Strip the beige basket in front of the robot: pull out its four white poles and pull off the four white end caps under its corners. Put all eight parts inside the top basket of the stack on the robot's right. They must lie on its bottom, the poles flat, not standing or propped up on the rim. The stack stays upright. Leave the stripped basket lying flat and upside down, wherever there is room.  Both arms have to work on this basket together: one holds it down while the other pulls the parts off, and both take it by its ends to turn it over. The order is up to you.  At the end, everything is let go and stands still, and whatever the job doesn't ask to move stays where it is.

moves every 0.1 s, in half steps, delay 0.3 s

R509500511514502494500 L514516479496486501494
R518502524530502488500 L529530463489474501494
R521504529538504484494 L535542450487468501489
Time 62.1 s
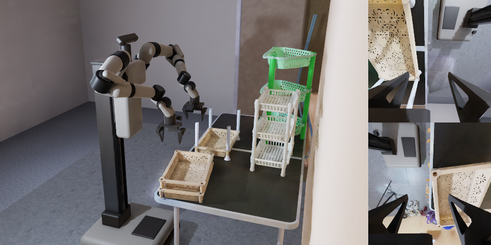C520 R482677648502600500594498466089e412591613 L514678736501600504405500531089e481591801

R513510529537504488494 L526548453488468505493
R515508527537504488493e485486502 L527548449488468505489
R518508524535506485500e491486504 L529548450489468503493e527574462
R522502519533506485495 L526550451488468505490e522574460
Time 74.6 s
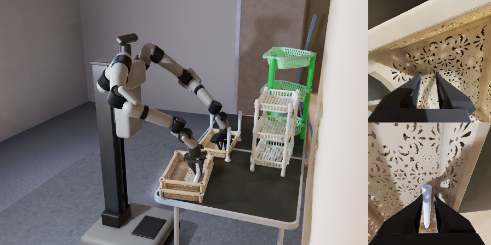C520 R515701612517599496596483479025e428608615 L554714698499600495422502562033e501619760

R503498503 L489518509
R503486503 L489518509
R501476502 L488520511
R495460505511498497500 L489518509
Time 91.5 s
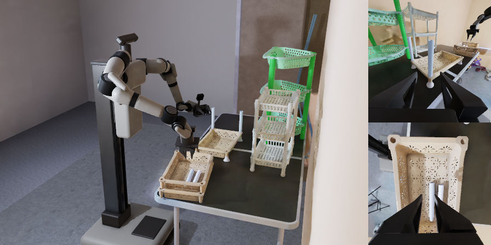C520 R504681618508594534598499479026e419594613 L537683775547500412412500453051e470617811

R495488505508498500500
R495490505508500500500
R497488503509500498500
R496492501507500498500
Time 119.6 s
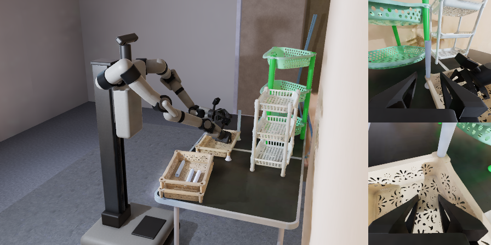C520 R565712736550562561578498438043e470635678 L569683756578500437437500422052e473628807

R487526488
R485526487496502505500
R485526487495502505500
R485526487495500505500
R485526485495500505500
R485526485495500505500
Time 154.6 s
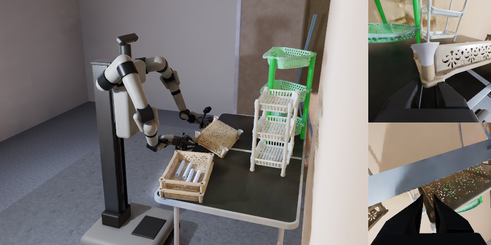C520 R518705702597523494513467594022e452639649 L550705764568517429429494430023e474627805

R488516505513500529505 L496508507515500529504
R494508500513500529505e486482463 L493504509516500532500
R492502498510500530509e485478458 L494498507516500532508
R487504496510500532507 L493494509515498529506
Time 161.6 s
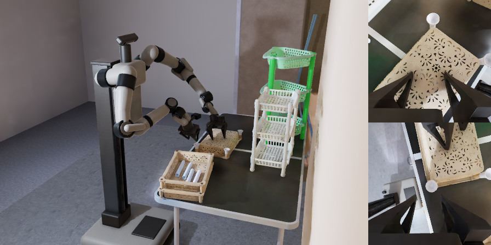C520 R511694696527588539582499443052e428653637 L549701717517581444404501472071e490609793

L501510511
R511522505 L501510511
R521544508 L501510511
R516536509 L501510511
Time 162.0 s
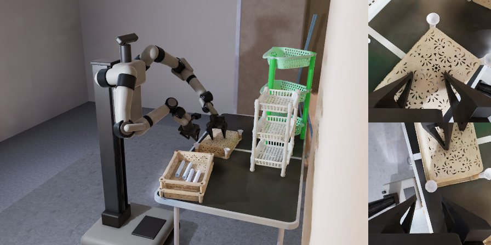C520 R511694696528588539582499443052e428654637 L549701717517581444404501472071e490609793

R508530515 L501508511
R512528518 L501510511
R506526514 L501510511
R503522511 L501510511
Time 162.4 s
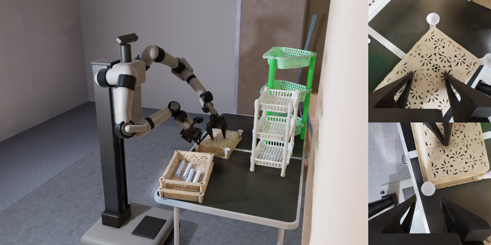C520 R514699697527588538582499442052e429655639 L549701717517581444404501472071e490609793

R507520512 L501510511
R506524514 L501510511
R501516511500498500460 L501510511
R498506508500498500460 L501510511
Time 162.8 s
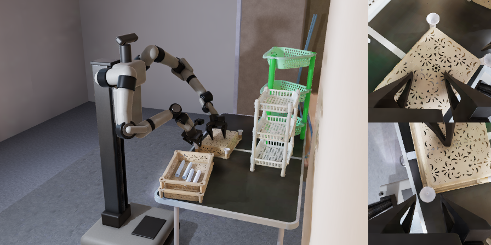C520 R516703699528588538582499442052e430657642 L549701717517581444404501472071e490609793

R499502504500498500460 L501510511
R499502504500498500471 L499510510
R498502506500498500471 L499510512
R498504506500498500471 L499510510
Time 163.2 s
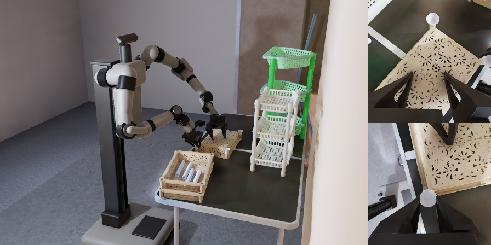C520 R517705699527588538582500442030e430658643 L549701717517581444404501472071e490609793

R499496504 L499510510
R499488504 L499510510
R499482504 L499510510
R499476504 L499510510
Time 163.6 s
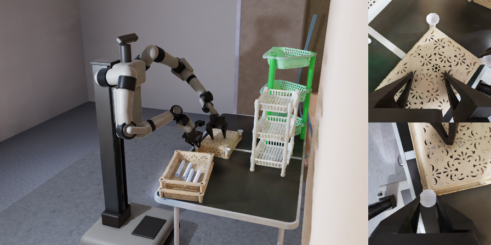C520 R517705699528588538582499442030e430657643 L549701717517581444404501472071e490609793

R498478506 L499508512
R500482506 L501510513
R498494506 L499510512
R497496503 L497510512
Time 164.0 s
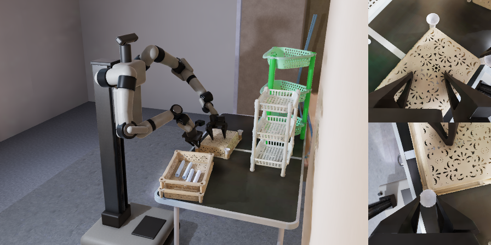C520 R517704699527589537582499442030e430657643 L549701717517581443404501472071e490609793

R497494503 L499508512
R499494504 L499508512
R499496504 L499510512
L497510512
L497510512
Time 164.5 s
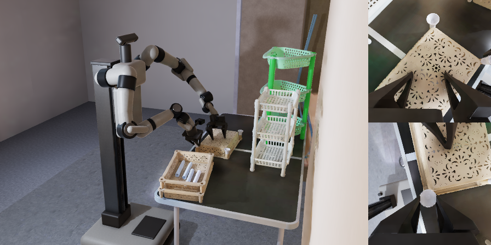C520 R517702699528588538582499443030e431657642 L549701717518581443404501472071e490609793

L499508512
L499508512
L497510512
L497510512
R498474499 L499508512
R497446497 L499510512
R495438482500498500490 L497510512
R497448460498498501490 L499508512
R490462441495496503490 L499510512
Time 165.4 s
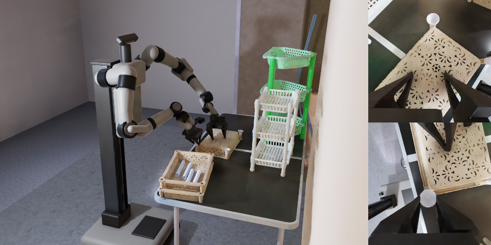C520 R516699700527588538582499443030e431655641 L549701717518581443404501472071e490609793

R492460431494496500490 L497510512
R491468429494496500490 L499510512
R489476428496494501490 L499510512
R486488425496494501490 L499508512
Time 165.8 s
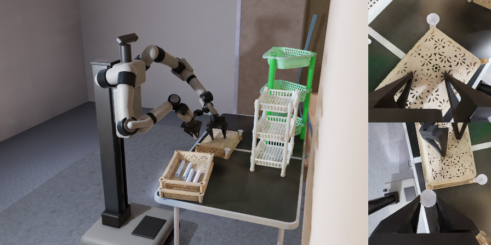C520 R514688695525588540585500447030e432649634 L549701717518581443404501472071e490609793

R485498421494496500490 L499510512
R482506422496494501490e458458457 L499510512
R480512424497494503490e458456459 L499510512
R484510417493496502490 L499508512
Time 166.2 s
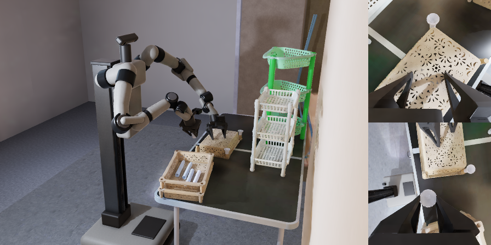C520 R512682682523589539587498451030e427642626 L549701717518581443404501472071e490609793

R487506415494496500490 L499508512
R478510423497494503490 L497510512
R476512423497496503490 L497510512
R478512423497496503490e466448474 L499510512
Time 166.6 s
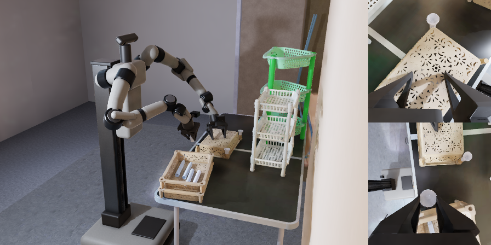C520 R509682668521590538590498456030e419634619 L549701717518581443404501472071e490609793

R479512421495494503490e470440475 L499510512
R483510414493496502490 L499510512
R488500411494496498490 L497510512
R484504417496496501490 L499510512
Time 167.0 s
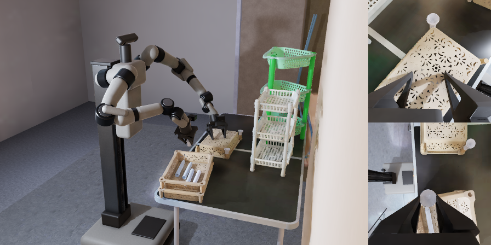C520 R504683657516591539592500462030e412627614 L549701717518581443404501472071e490609793

R477512421495496503490 L499508512
R479510421495496503490e484452491 L497510512
R480506417495496503490e488452492 L497508512
R483502414496496501490 L499508512
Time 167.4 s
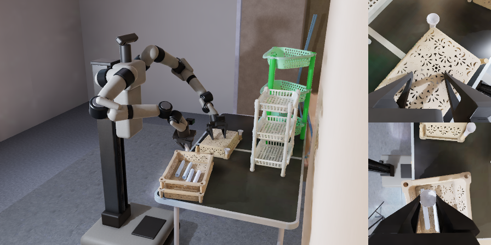C520 R502683642515592537594498466030e407618611 L549701717518581443404501472071e490609793

R488496418494496498490 L499510512
R484500418496496501490 L497510512
R481504422498496501490 L497510512
R481506420498496501490 L499508512
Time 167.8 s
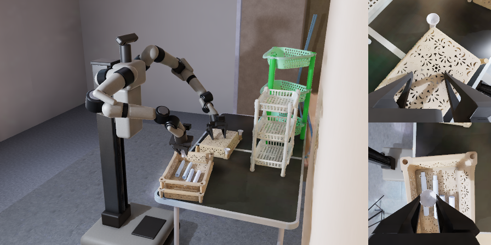C520 R498684628512592536596499471030e405611610 L549701717518581443404501472071e490609793

R481504422496496501490 L499510512
R482506424496496501490 L497510512
R483508427496494501490 L499508512
R488526440 L499508512
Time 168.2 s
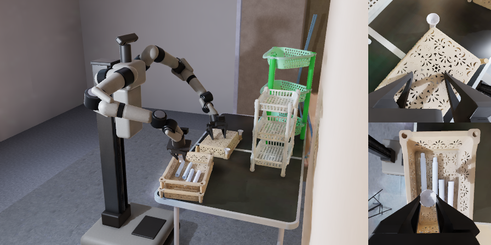C520 R495684615510593535597499476030e404609609 L549701717518581443404501472071e490609793

R492540462 L499510512
R494556484 L497510512
R496560491 L499508512
R500550494 L499510512
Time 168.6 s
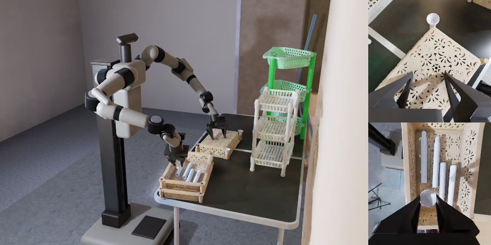C520 R492687603508594534598499479030e405611610 L549701717518581443404501472071e490609793

R500540494 L499510512
R500532492 L497508512
R500530494 L497508512
R497520495500500500515 L499510512
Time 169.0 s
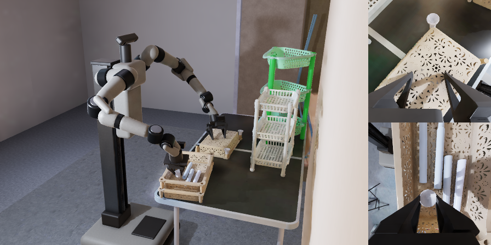C520 R492696602507594534598500480030e406618611 L549701717518581443404501472071e490609793

R497512495500500500515 L497510512
R498506493498502499514 L497510512
R496504491 L499508512
R496504491 L499508512
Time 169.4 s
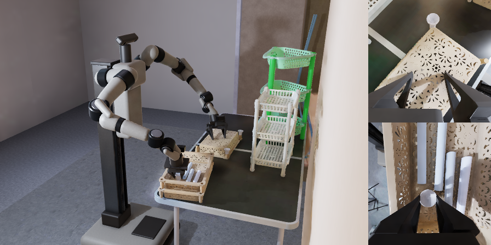C520 R492700602507594534598500480035e407622612 L549701717518581443404501472071e490609793

R496504491 L499508512
R498502493 L499508512
R500488494 L497510512
R499474496 L499510512
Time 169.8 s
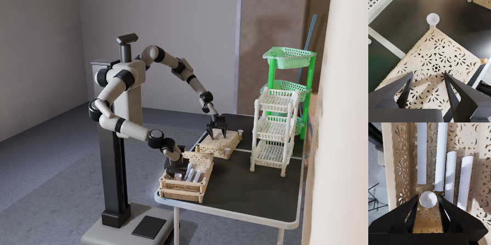C520 R492701602507594534598500480043e407622612 L549701717518581443404501472071e490609793

R496456505 L499508512
R493442510 L499508512
R488434511 L499510512
R483434510 L497510512
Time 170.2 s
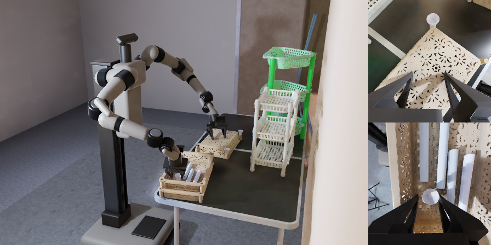C520 R491699602507594534598500480043e406619611 L549701717518581443404501472071e490609793

R482434512 L499510512
R482436512 L499508512
R490460506 L499510512
R498482499 L497510512
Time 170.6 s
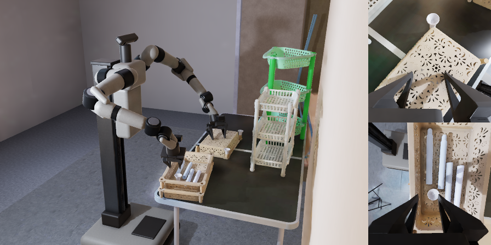C520 R488687605507594534598500480043e402607609 L549701717518581443404501472071e490609793

R504496501 L497510512
L497508512
L499508512
L499510512
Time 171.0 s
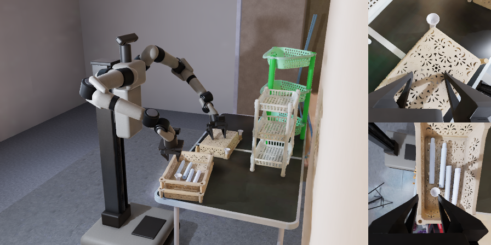C520 R486680606507594533598500480043e401598610 L549701717518581443404501472071e490609793

L499510512
L499508512
L499508512
L499510512
L499510512
L499508512
L497510512
R519502520 L497510512
R539502540 L497510512
R552500558 L499510512
R558494554 L499510512
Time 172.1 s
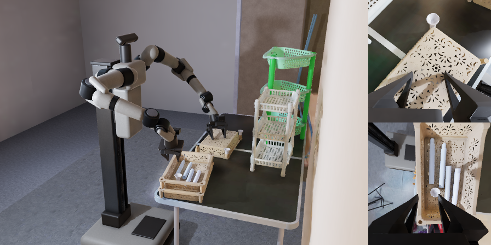C520 R487681606508594533597500477043e402600609 L549701717518581443404501472071e490609793

R557494549 L499508512
R556496553 L499508512
R555498557502498499500 L499508512
R553500556 L497510512
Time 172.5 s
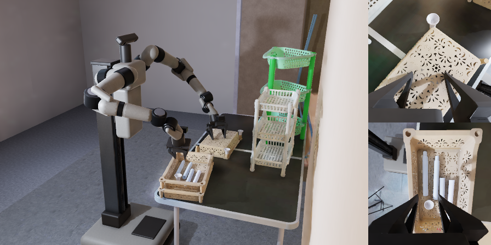C520 R496682616507594534598500478043e405609610 L549701717518581443404501472071e490609793

R554498553501498498505 L499510512
R555496549499498498505e549522512 L499510512
R555496549e553514513 L497510512
R558494545 L499510512
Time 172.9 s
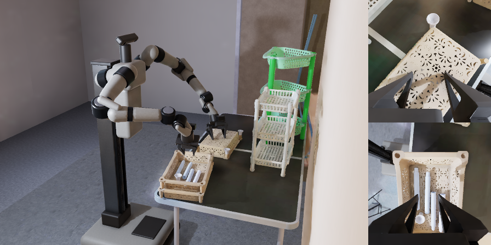C520 R506683627508593535598500479044e412619611 L549701717518581443404501472071e490609793

R558494545 L499510512
R555500549500500500500 L499510512
R552506550 L499510512
R553506548e556504522 L499510512
